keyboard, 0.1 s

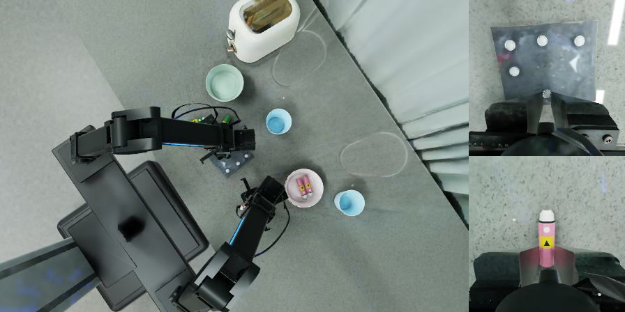R 61 1115 -82, -1 100 -1, -40 0 92, 17. L -31 1113 98, -1 100 -1, -82 -1 -57, 10. Camera 1131, 0 100 6, 100 0 0

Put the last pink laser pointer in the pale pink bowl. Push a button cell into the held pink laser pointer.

R> r8 w1 x17 L> x10
